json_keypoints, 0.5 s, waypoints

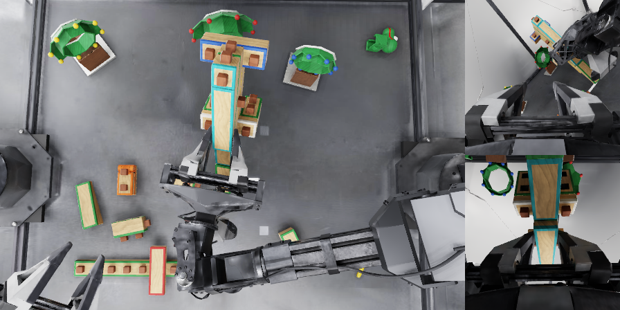R 71 1 205, 96 -18 -22, 16 98 -9, 31. L -108 182 270, 86 -50 -13, -48 -68 -56, 42. Camera -7 -11 712, 9 -1 -100, 2 -100 1
{"right": {"points": [-44.4, 22.1, 231.9, 66.5, -24.4, 207.2, 74.7, 26.2, 202.7]}, "left": {"points": [-211.4, 241.7, 285.0, -122.9, 161.3, 252.4, -93.6, 203.2, 286.8]}}

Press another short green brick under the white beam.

{"right": {"points": [-42.5, 18.3, 244.9, 72.7, -10.3, 224.4, 75.6, 9.4, 223.1]}, "left": {"points": [-211.0, 241.6, 284.9, -122.5, 161.2, 252.4, -93.2, 203.3, 286.6]}}
